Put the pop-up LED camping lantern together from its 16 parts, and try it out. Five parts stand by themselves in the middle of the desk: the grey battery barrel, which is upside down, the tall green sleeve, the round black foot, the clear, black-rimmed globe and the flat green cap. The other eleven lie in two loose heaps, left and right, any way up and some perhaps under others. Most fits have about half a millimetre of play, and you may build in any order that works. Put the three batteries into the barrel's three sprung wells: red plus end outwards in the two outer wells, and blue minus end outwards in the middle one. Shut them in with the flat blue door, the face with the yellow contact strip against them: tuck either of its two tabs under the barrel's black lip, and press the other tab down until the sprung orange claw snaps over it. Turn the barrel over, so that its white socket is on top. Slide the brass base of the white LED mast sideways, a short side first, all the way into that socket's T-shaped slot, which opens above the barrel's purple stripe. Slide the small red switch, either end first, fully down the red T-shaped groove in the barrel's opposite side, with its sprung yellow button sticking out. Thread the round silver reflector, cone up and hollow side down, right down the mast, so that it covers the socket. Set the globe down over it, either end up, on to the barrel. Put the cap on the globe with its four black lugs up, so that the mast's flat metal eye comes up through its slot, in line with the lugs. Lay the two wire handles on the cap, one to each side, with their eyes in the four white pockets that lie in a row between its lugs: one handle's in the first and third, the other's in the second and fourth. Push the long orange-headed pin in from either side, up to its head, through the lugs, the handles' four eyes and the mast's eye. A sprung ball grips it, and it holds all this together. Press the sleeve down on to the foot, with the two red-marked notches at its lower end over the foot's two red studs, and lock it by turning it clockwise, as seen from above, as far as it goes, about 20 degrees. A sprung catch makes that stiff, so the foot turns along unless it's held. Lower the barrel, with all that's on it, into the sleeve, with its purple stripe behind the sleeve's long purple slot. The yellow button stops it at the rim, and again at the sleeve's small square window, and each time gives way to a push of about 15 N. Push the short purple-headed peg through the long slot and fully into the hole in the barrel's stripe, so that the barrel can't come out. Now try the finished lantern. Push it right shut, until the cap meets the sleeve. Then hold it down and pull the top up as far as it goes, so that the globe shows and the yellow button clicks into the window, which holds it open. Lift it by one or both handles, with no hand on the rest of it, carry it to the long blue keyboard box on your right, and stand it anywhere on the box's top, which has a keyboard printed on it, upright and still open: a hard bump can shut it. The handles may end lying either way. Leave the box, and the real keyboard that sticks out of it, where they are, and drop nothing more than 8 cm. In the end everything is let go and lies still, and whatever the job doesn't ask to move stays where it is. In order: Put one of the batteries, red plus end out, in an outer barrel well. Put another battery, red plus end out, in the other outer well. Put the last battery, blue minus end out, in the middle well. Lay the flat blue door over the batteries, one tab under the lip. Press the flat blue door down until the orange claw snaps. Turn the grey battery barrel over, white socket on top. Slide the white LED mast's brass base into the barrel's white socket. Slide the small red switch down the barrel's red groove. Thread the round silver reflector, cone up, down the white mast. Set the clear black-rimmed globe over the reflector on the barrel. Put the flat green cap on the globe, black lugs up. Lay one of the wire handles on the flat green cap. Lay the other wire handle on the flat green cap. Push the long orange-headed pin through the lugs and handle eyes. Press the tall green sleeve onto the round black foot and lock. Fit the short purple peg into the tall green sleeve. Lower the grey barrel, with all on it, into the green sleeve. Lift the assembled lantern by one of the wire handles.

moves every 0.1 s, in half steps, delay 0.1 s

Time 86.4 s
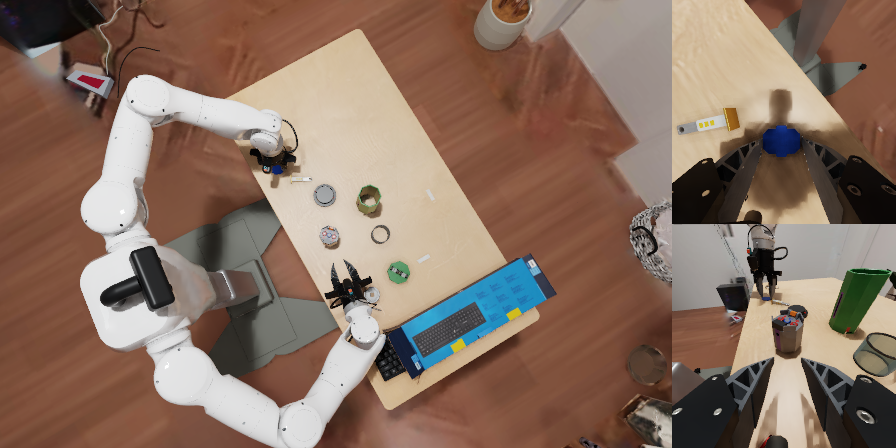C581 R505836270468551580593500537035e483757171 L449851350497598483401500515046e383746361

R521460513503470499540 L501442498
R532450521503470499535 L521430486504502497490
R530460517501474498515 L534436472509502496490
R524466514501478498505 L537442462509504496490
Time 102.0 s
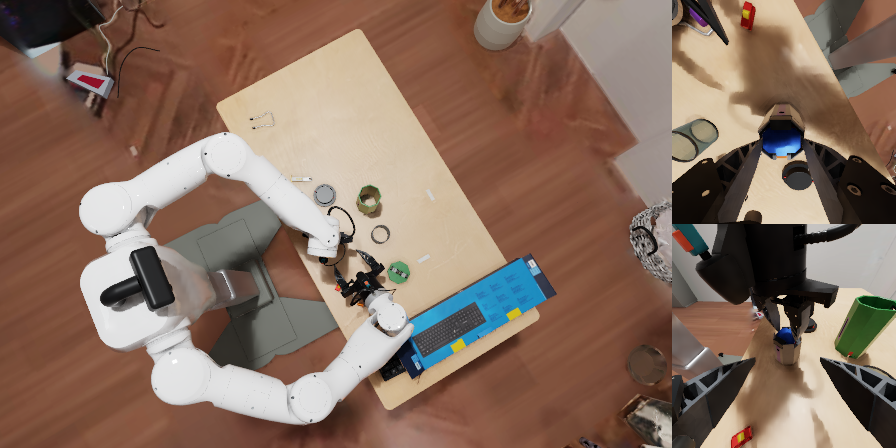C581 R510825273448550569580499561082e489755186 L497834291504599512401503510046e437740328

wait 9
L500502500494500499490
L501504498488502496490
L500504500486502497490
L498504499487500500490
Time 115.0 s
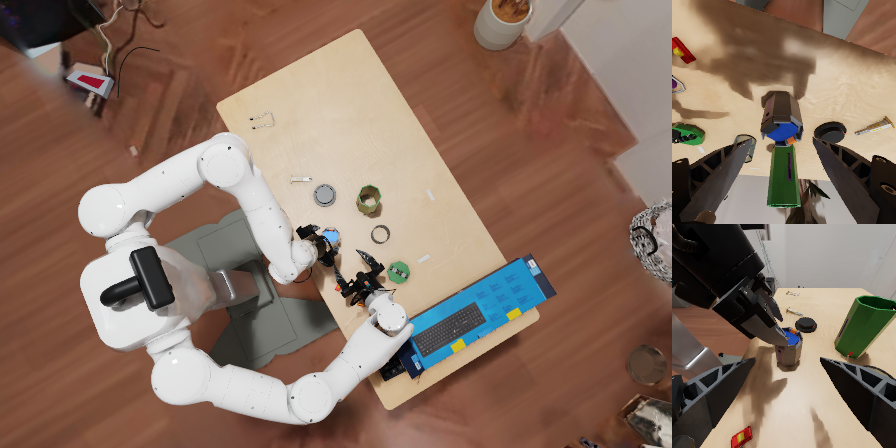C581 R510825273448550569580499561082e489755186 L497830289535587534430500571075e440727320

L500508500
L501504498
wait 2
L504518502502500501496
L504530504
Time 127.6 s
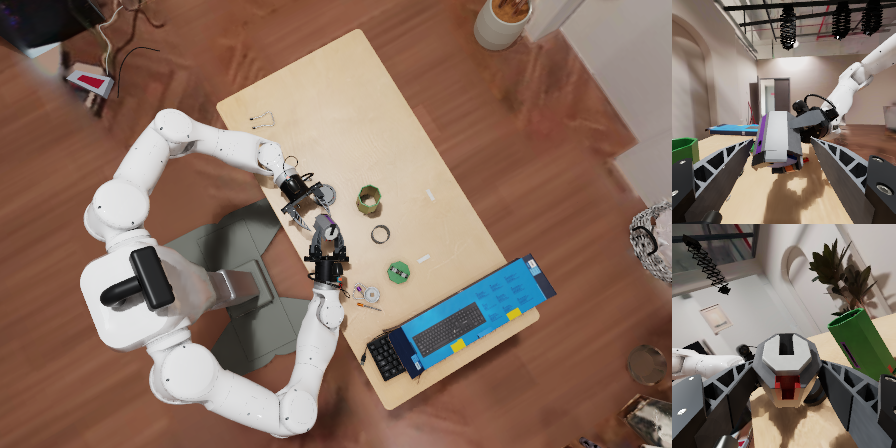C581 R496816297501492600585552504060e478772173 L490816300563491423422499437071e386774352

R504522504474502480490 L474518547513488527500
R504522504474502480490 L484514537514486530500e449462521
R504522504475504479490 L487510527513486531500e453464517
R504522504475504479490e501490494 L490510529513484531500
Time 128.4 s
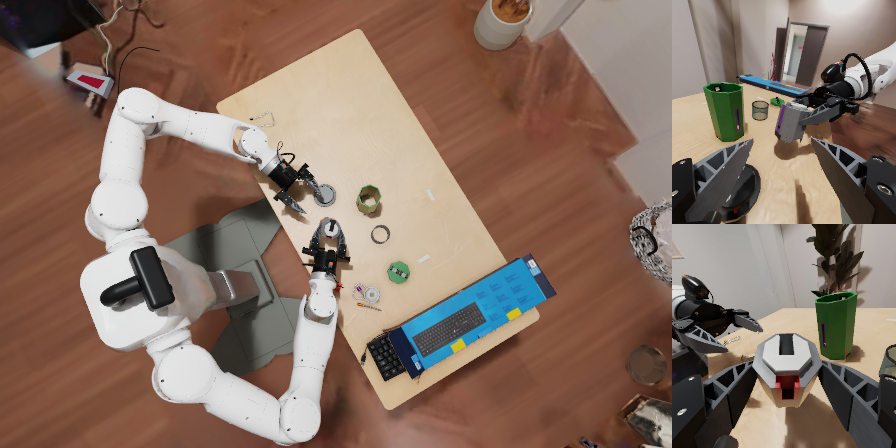C581 R498828299510531594596522482060e480765172 L485823314572535440442483421071e371760359

R500520509474502480490 L491510527513486531500
R500520509474504480490 L493508528513486531500
R501534507481502484490 L494508526513486531500
R499548506487500489490 L495506529516486530500
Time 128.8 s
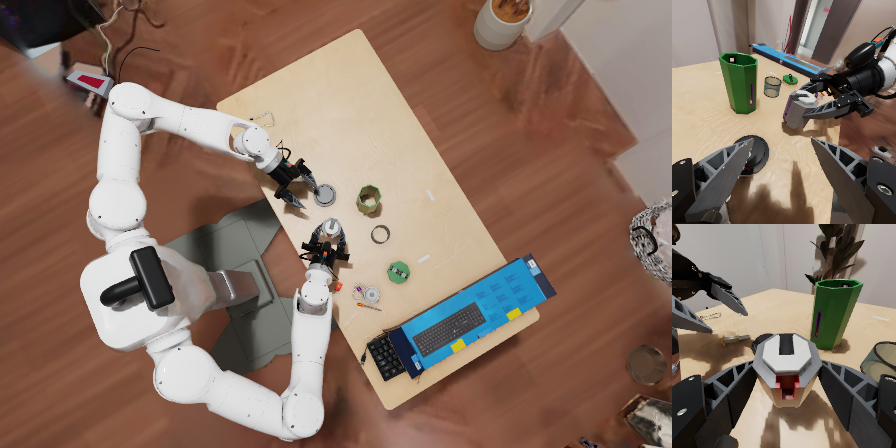C581 R499834299518546587597504477060e482764175 L482827320566558451455478413071e369755360

R502536501493500496490e496522512 L494506526514486530500
R498514499e494514499 L496506527514486530500
R504496502 L496508525514486530500
R504498500 L496506525514486530500
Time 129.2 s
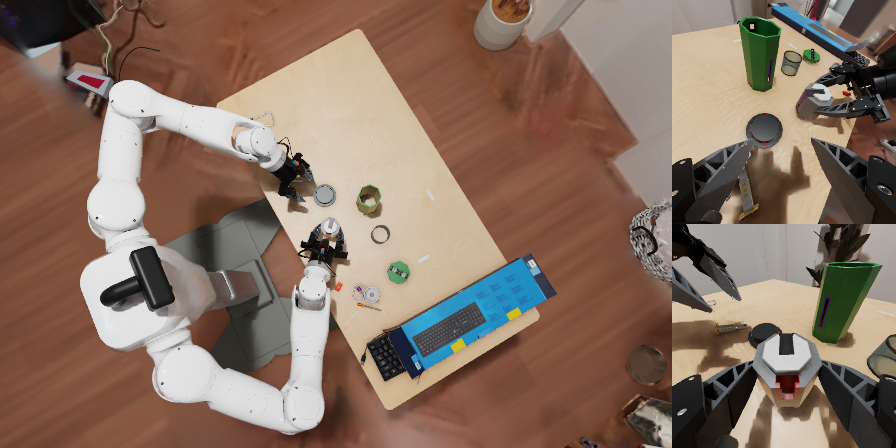C581 R498840300519550585597501478060e482766177 L480830326554577466470479407071e372754360

R503498499 L497506523513486531500
L498506526513486531500
L498508526514486530500
L496508527514486530500
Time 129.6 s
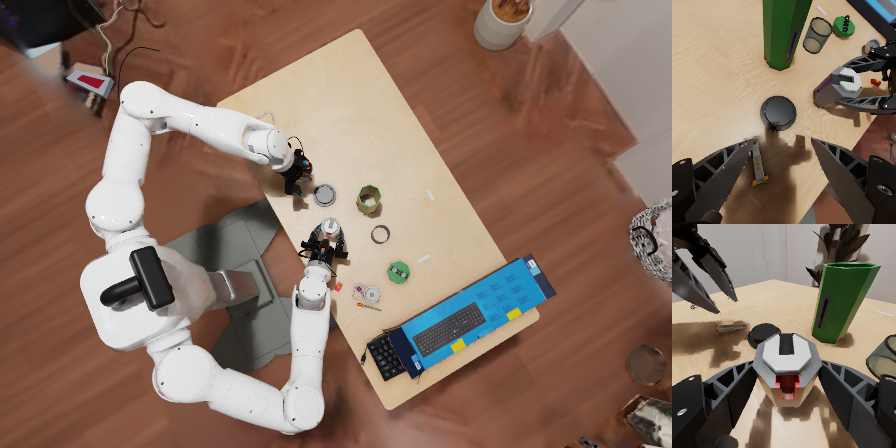C581 R498840300519550585597501478060e482766177 L478833331537590479485484402071e380754360

L496510525513486531500
L497510528513486531500
L496508536518486531500
L495506538518486531500
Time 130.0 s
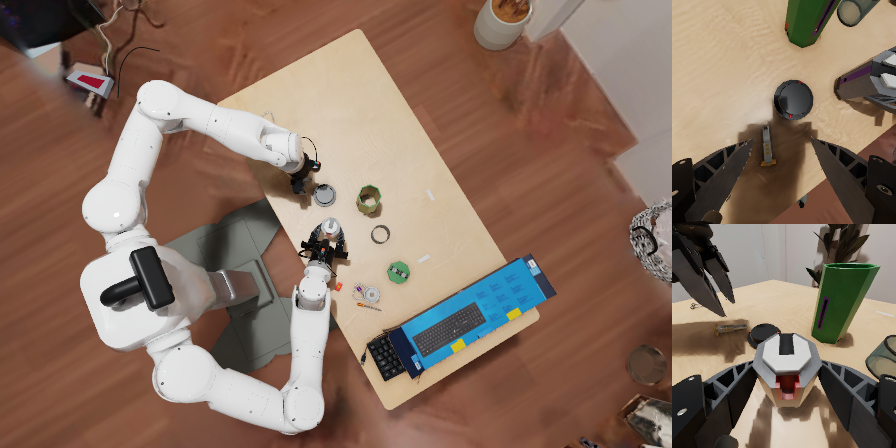C581 R499839300519550585597501478060e482766177 L476835336517598490499490400071e392749359

L497504523513494520500e559446485
L502508519509498509500
L499514511504498506500
L496518507502498505500
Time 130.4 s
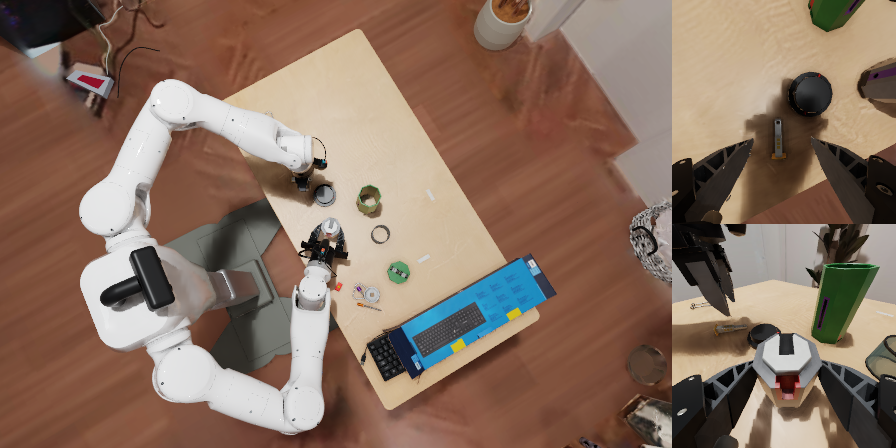C581 R499839300519550585597501477060e482766177 L476837340505600498504498400071e403740357

L496518504502498505500e523478489
L494518504502498505500e529472487
L497512510504498504500
L498512508503498504500
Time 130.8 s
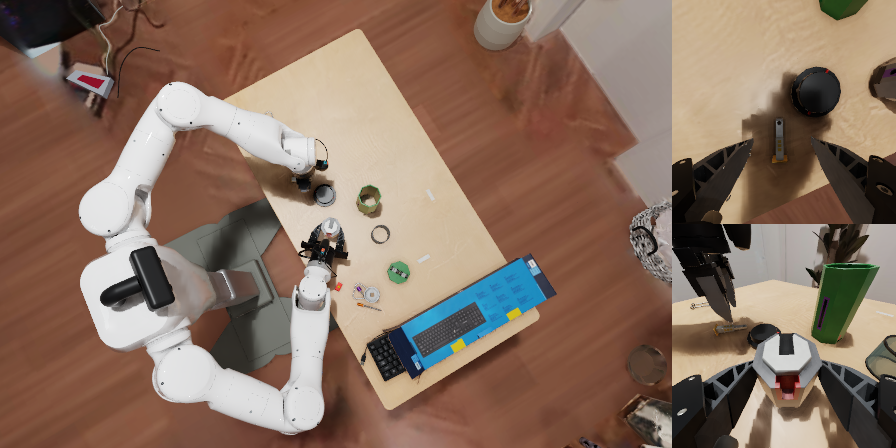C581 R499839300519550585597501477060e482766177 L476840340502600499506499400071e407738355

L497510505
L496506503e510488494
L497502501e509488496
L500498504
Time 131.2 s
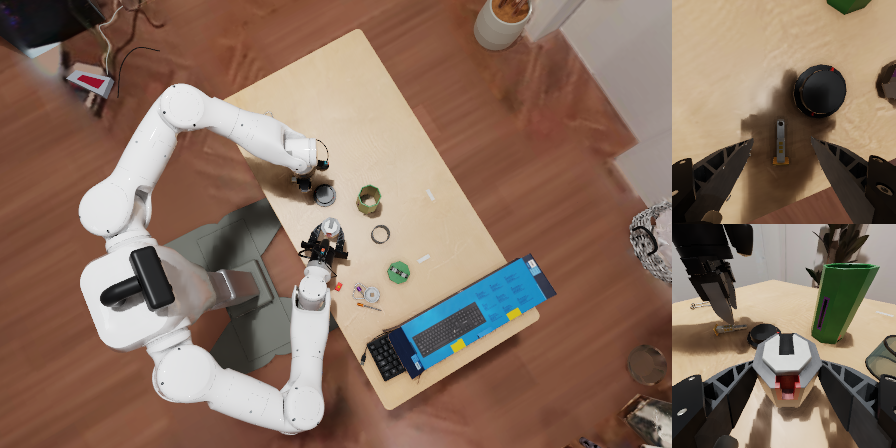C581 R499839300519550585597501477060e482766177 L475842341501600499506499400071e409737354

hold
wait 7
R500506500
R500512500
R500512500
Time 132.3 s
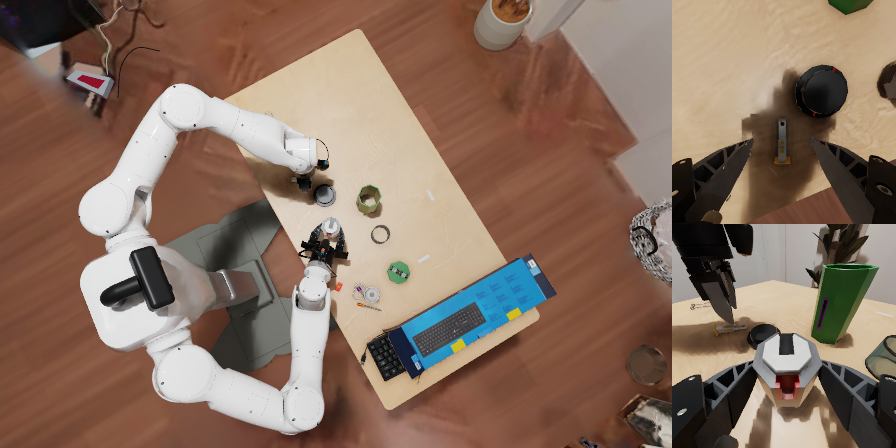C581 R499840300520549585597501477060e482767177 L475842341501600500506500400071e409736354

R496512503500500500490
R496514503
R496514500
R497508501
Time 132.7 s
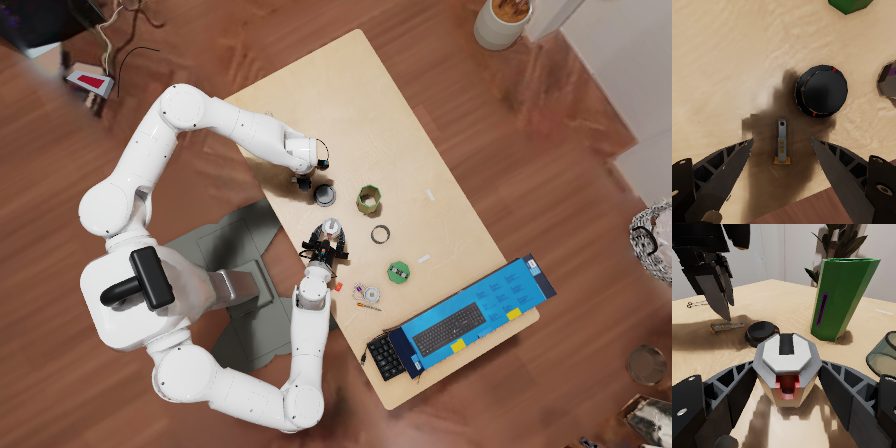C581 R499842300520549585597500477060e482768178 L475842341501600500506500400071e409736354

R497504501
R497504501
R497504501
R497504501
R496502500
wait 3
L500500500500500500460
L500500500500500500460
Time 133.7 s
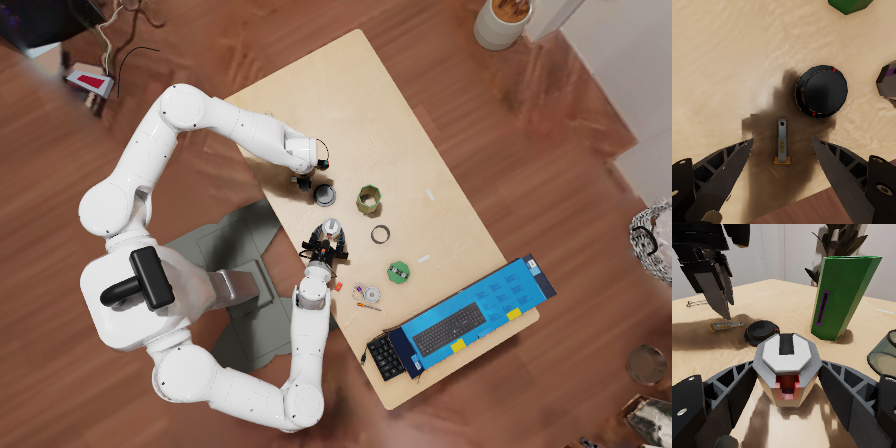C581 R499842300520549585597500477060e482768178 L475842341501600500506500400065e409736354

L500500500500500500469
L500500500500500500488
hold
hold
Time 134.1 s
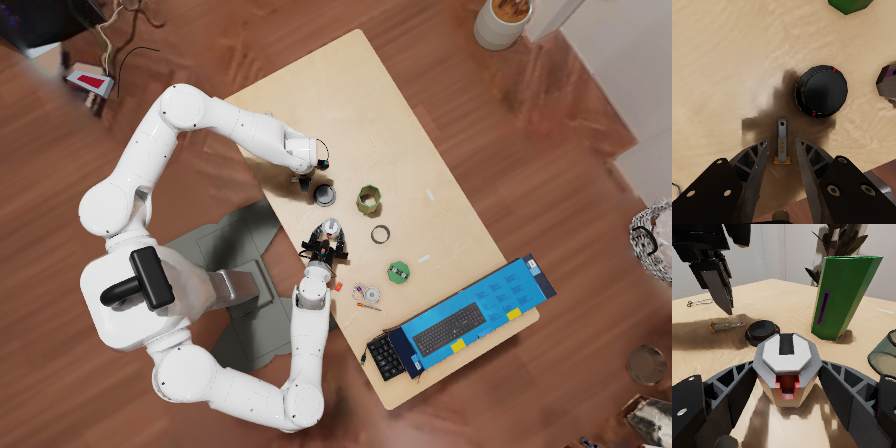C581 R499842300520549585597500477060e482768178 L475842341501600500506500400029e409736354

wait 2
L500516500
L498528499
L496530498
L496526498e522492487
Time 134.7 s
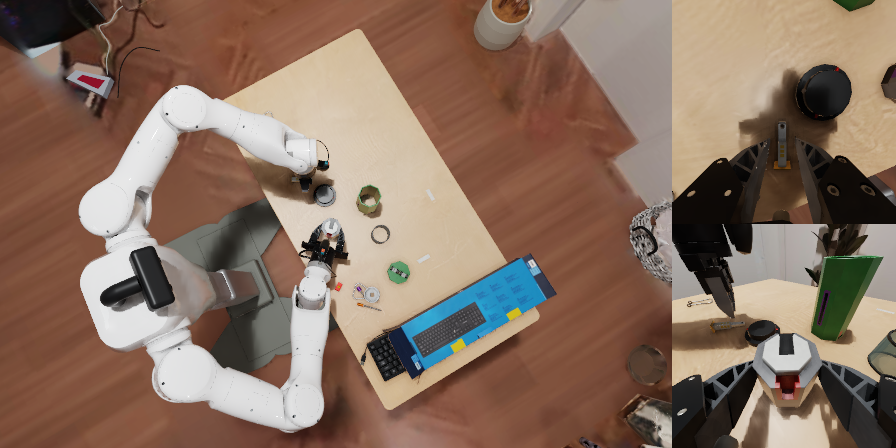C581 R499842300520549585597500477060e482768178 L476844341501600500506500400029e410738354

L498522499e525486486
L497516505
L501510503
L500512500
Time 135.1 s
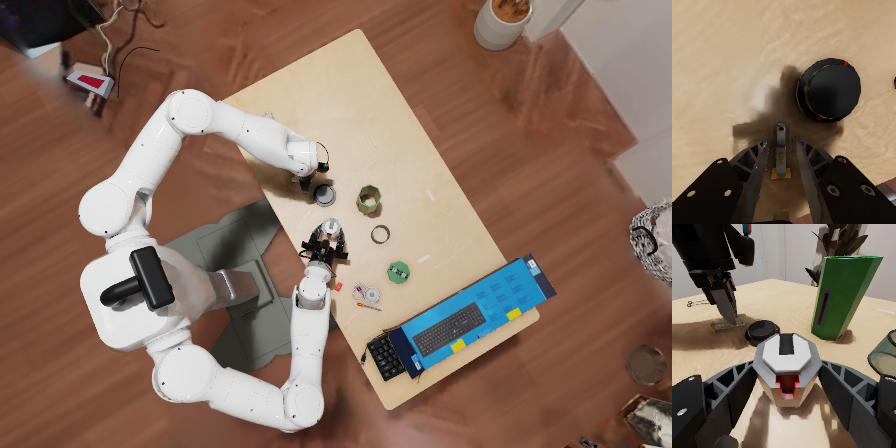C581 R499842300520549585597500477060e482768178 L475848341501600500507499400029e413736352

L498516499e517494488
L497518501e521492486
L498512504
L501506503
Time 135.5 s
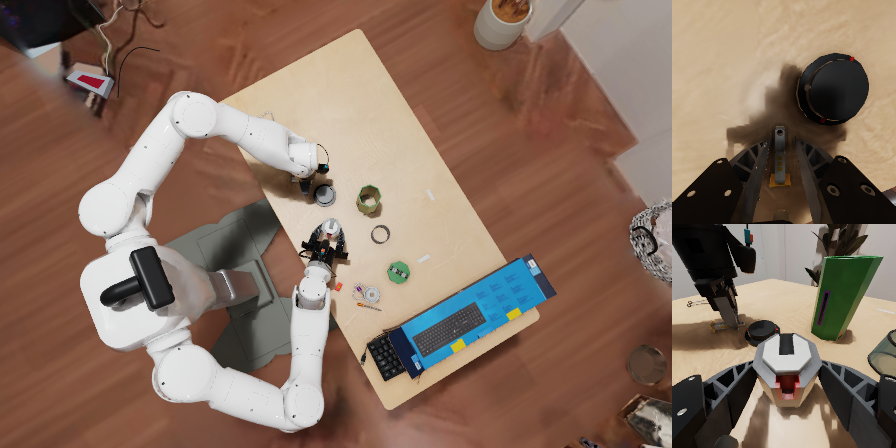C581 R499842300520549585597500477060e482768178 L475851341501600499506499400029e416736350

hold
hold
hold
L498502499499500502471
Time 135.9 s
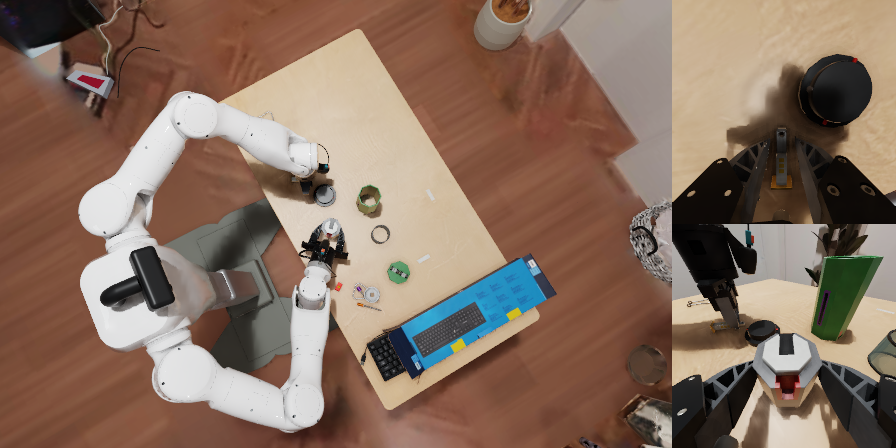C581 R499842300520549585597500477060e482768178 L476851341501600500506500400029e416736350

L498502499499500502471
L500500500502500501484
L498500499500500500490
L498500499500500500490
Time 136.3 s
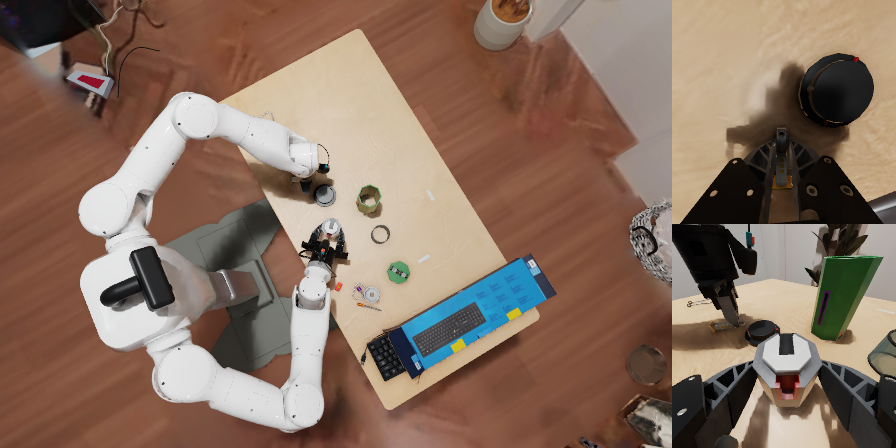C581 R499842300520549585597500477060e482768178 L476851341500600500506500400012e416736350

L500500500500498500490
hold
hold
hold
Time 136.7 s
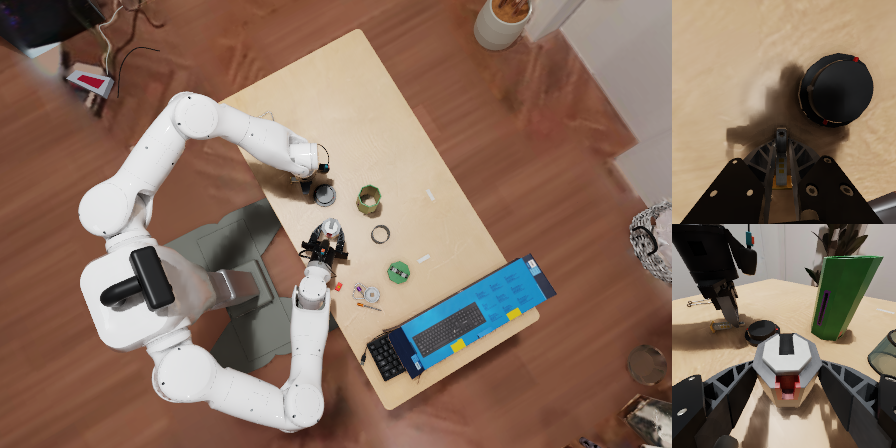C581 R499842300520549585597500477060e482768178 L475851341500600500507500400012e416735350

hold
L500470500
L500442500
L511428496500502482490
L519432489498504468490
L513440482496506464490e429462529
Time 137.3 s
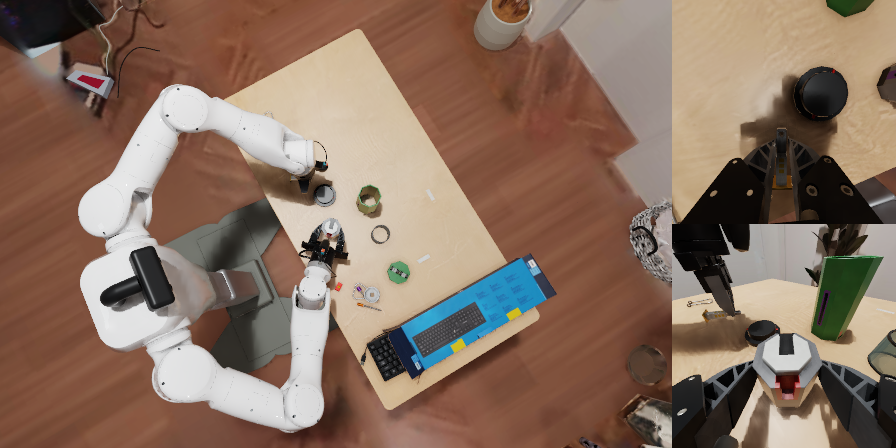C581 R499842300520549585597500477060e482768178 L476842340507600500506499400012e411730352

L516446481496506462490e430474528
L513452482496506462490
L513454479496504464490
L515454474496504464490
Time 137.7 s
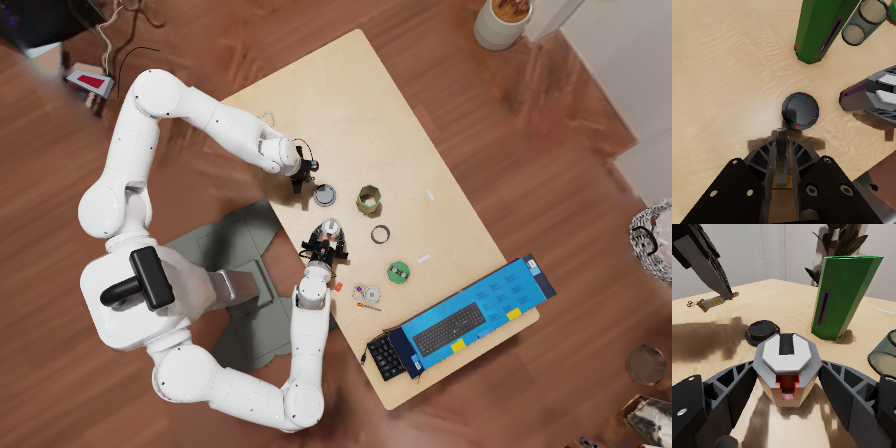C581 R499842300520549585597500477060e482768178 L480832336533594497502496400012e397726358

L518454473496504462490
L520456470496504462490
L521460468496506462490
L522464464497506465490
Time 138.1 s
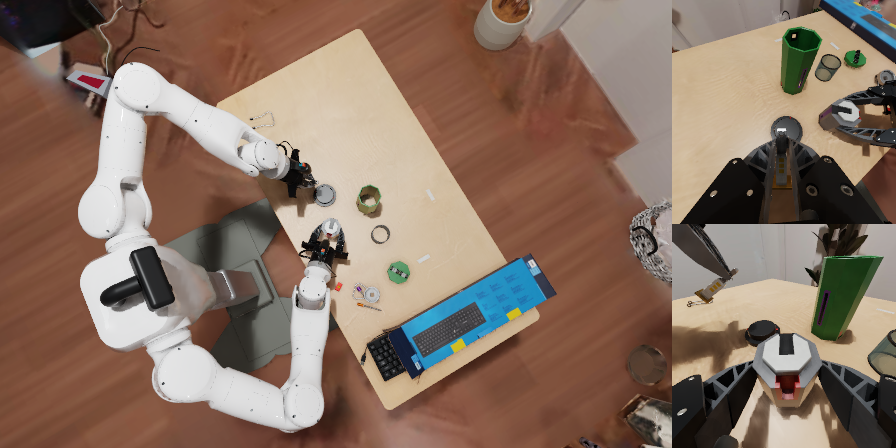C581 R499842300520549585597500477060e482768178 L484823331558581493497494400012e386728361

L522468460496504467490
L526472457496504464490
L526474457496506464490e494532504
L522482460497506465490e499536502
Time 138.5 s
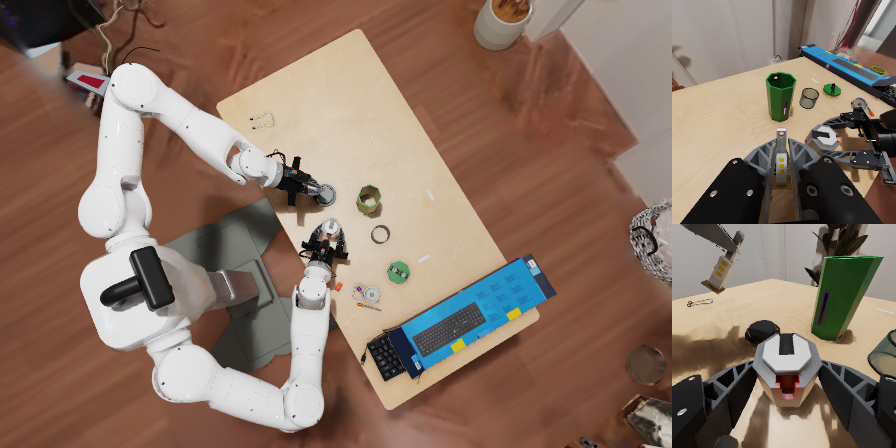C581 R499842300520549585597500477060e482768178 L490816323577563489491494401012e383731361

L523484462496504464490
L518492464495504466490
L519496467496504467490
L516506472499504466490
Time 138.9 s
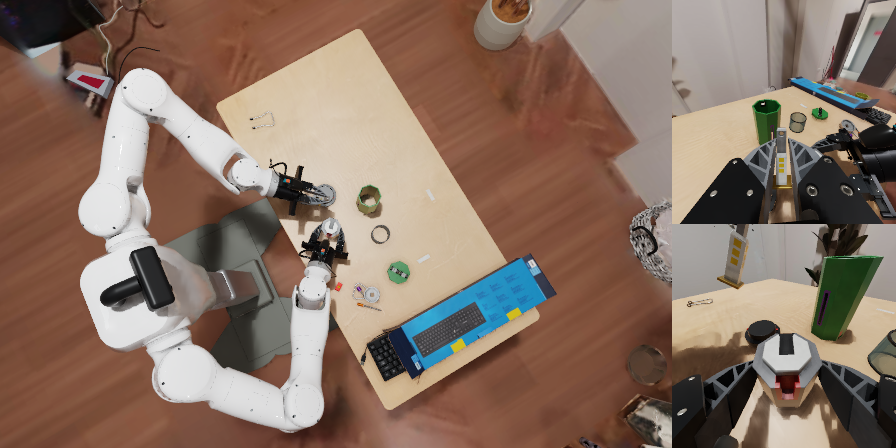C581 R499842300520549585597500477060e482768178 L496811315591540485487494401012e385738361

L513512475497506465490
L511520479496506467490
L511522483498504468490
L510522480498504468490
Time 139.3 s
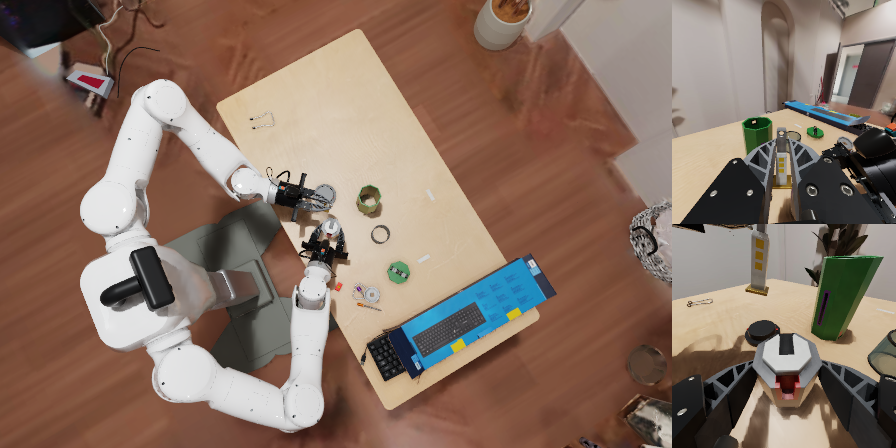C581 R499842300520549585597500477060e482768178 L499812311597514482482497402012e392747360

L510520480497504465490e521582477
L506526487498504477490e504572479
L504530497497500492490
L503520499500500496490
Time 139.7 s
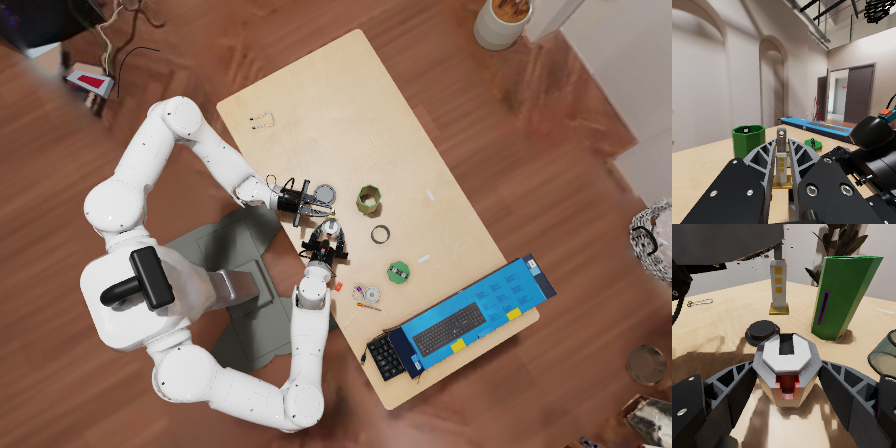C581 R499842300520549585597500477060e482768178 L500816308598495479479499402012e396760356

L504514497500500496490
L503514499500500496490e485534490
L504512497500500496490e480538490
L501516503500498496490
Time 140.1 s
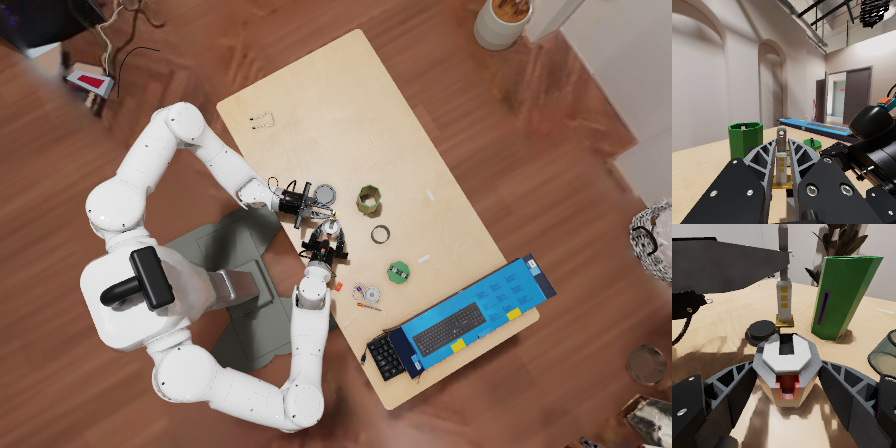C581 R499842300520549585597500477060e482768178 L501818307597491478478499402012e396765354

L501510503
hold
L502496501
hold
